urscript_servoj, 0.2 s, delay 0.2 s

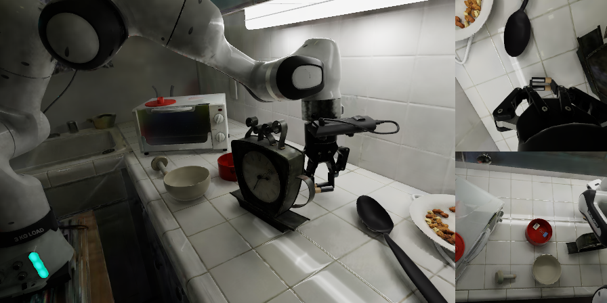R joints -38 40 21 -82 -25 118 -76, 653 -301 40, -7 -15 -99, -93 38 1, 50. Camera 170 -694 381, 45 81 -37, 86 -51 -8
servoj([-0.6653, 0.6994, 0.3639, -1.4358, -0.4433, 2.0671, -1.3321])
rq_move(109)

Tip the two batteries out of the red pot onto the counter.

servoj([-0.6742, 0.7387, 0.3738, -1.4269, -0.4574, 2.1105, -1.3765])
rq_move(228)
